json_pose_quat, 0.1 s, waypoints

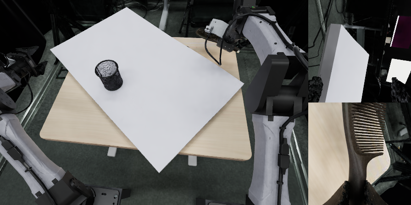R 640 -214 65, 56 0 -83, 76 -41 51, 18. L 523 597 59, 95 -15 -26, 26 -2 97, 74. Camera 57 0 563, 47 10 -88, 11 -99 -5
{"right": {"position": [0.640, -0.214, 0.065], "rotation": [0.157, 0.802, 0.522, 0.245], "gripper": 0.018}, "left": {"position": [0.523, 0.597, 0.059], "rotation": [0.467, 0.597, 0.522, 0.391], "gripper": 0.074}}

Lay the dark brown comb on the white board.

{"right": {"position": [0.639, -0.215, 0.056], "rotation": [0.153, 0.804, 0.523, 0.238], "gripper": 0.013}, "left": {"position": [0.523, 0.596, 0.059], "rotation": [0.464, 0.601, 0.519, 0.392]}}
